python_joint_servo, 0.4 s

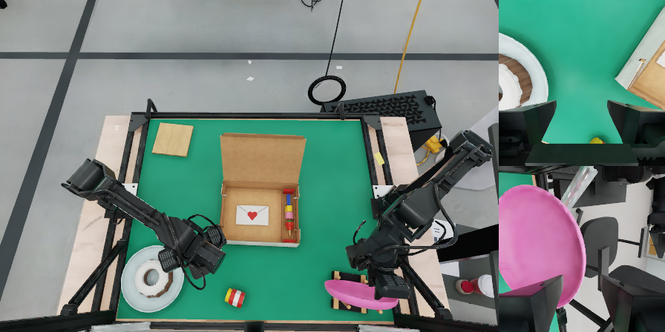R joints 42 68 58 -43 -30 57, -270 -297 222, -72 6 -69, -69 5 73, 39. L joints -30 104 79 -65 0 33, -166 176 101, 0 0 -100, 45 -89 -1, 70. Camera -284 9 1012, 40 1 -91, 1 -100 -1
right.servo_j([0.736, 1.187, 1.017, -0.744, -0.526, 0.995])
right.gripper.move(0.039)
left.servo_j([-0.517, 1.821, 1.384, -1.134, -0.003, 0.580])
left.gripper.move(0.070)

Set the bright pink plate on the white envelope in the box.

right.gripper.move(0.040)
left.servo_j([-0.587, 1.791, 1.349, -1.128, -0.003, 0.627])
left.gripper.move(0.063)
